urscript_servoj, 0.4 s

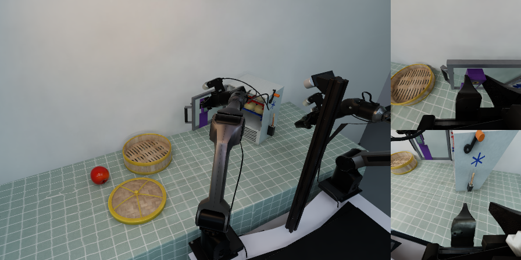R joints 4 42 -28 12 34 -17, 224 -254 202, 72 19 -66, 26 -96 0, 52. L joints -44 119 -104 62 54 -83, 501 51 233, 85 18 -50, 21 -98 0, 34. Camera -441 580 841, 73 -37 -58, -45 -89 0
servoj([0.0632, 0.7250, -0.4899, 0.2142, 0.6002, -0.3008]) # right
rq_move(120) # right
servoj([-0.7729, 2.0717, -1.8134, 1.0871, 0.9421, -1.4525]) # left
rq_move(167) # left

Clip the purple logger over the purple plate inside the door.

rq_move(119) # right
servoj([-0.7634, 2.0798, -1.7965, 1.0564, 0.9246, -1.4499]) # left
rq_move(255) # left
